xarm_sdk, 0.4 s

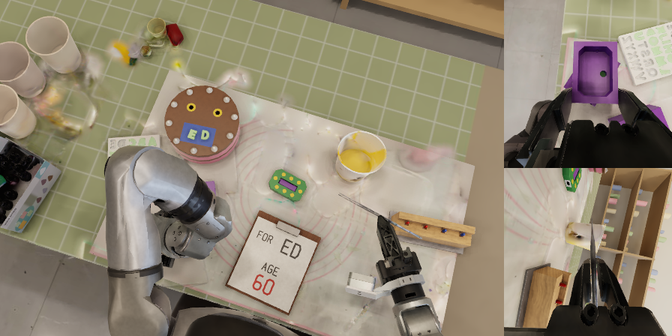R 264 -157 91, 84 50 -19, 7 25 97, 8. L 126 210 38, -3 55 -84, 100 7 0, 60. Camera 78 9 924, 24 8 -97, 31 -95 0
right.set_servo_cartesian([264.4, -156.8, 91.3, 101.3, 10.1, 122.8])
right.set_gripper_position(85)
left.set_servo_cartesian([126.4, 209.8, 38.1, 179.8, -33.2, 93.8])
left.set_gripper_position(626)

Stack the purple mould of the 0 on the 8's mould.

right.set_gripper_position(0)
left.set_servo_cartesian([121.6, 215.0, 37.8, 181.5, -34.5, 92.6])
left.set_gripper_position(202)
